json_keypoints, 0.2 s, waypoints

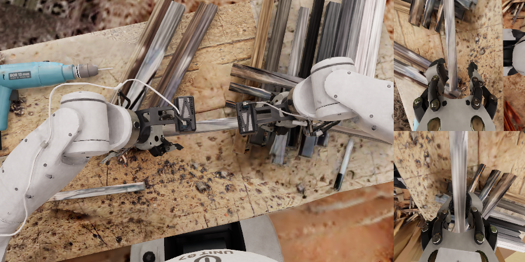R 364 -178 128, 0 35 -94, 100 0 0, 29. L 347 37 179, 0 -58 -81, -100 1 -1, 51. Camera 230 3 930, 15 -2 -99, -12 -99 0
{"right": {"points": [363.8, -220.1, 240.4, 339.4, -178.4, 127.9, 388.1, -178.4, 127.9]}, "left": {"points": [346.5, 107.1, 276.5, 311.4, 37.6, 178.6, 381.9, 37.0, 179.1]}}

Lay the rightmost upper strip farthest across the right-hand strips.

{"right": {"points": [386.2, -277.9, 238.4, 379.0, -235.7, 125.8, 398.9, -237.0, 125.8]}, "left": {"points": [327.8, 171.9, 262.5, 295.3, 103.0, 164.3, 360.1, 103.0, 164.3]}}
